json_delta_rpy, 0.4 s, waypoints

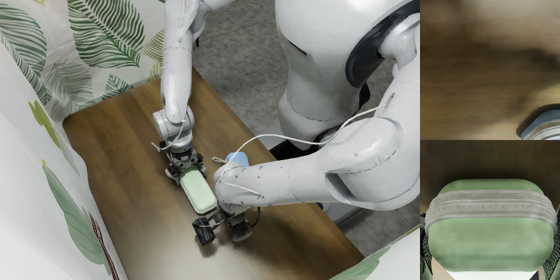R 427 -13 16, 0 27 -96, -100 3 0, 83. L 387 179 12, 0 0 -100, -4 -100 0, 121. Camera 587 410 873, -28 -50 -82, -87 50 -1

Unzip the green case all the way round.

{"right": {"rotation": {"roll": 0.1, "pitch": 0.1, "yaw": 0.0}, "grip": 0.50}, "left": {"position": {"x": 23.5, "y": 10.1, "z": -0.8}, "rotation": {"roll": 0.3, "pitch": -0.2, "yaw": 0.4}}}
